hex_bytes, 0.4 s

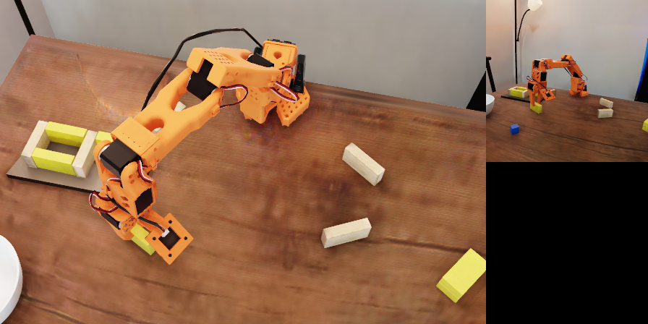R -143 668 319, -3 100 -2, 63 4 78, 14. Camera 700, 0 84 54, 100 0 0

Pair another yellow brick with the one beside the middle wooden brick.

80D8137277B87FC800FFF
